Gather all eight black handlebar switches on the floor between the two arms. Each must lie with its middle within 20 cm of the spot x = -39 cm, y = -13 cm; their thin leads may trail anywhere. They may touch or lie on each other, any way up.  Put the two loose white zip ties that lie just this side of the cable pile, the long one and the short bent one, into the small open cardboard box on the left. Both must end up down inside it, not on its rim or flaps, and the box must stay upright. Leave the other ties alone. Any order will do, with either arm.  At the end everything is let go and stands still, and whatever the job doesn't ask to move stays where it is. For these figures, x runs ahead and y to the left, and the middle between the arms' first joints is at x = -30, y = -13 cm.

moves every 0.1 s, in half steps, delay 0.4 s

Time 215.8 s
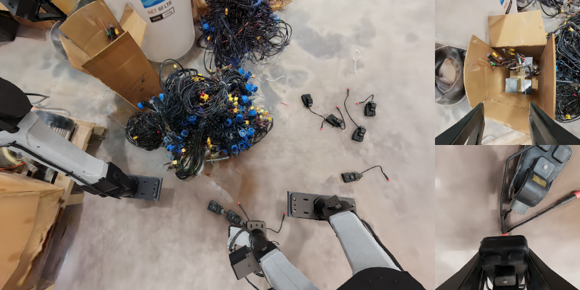C576 R531673202501600503500497600042 L394569358515584551568529433049

R490514490
R491516492
R491516492
R492514493
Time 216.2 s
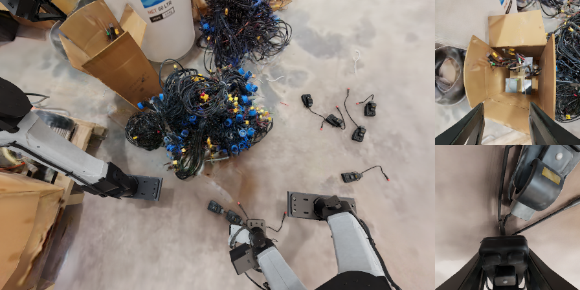C576 R533677203502600504501496600042 L394569358515584551568529433049

R491508492
R491504492
R491502492
R492500493
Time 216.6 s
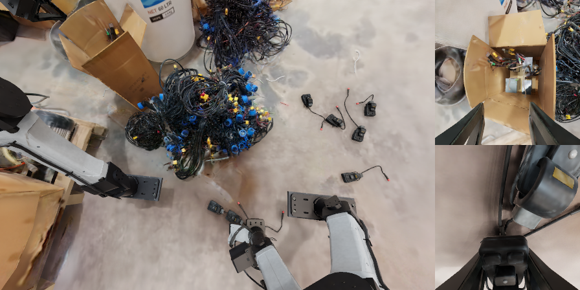C576 R532680202502600504501496600042 L394569358515584551568529433049

R492500493497500500518
R492500493497500500518
R492500493497500500516
hold
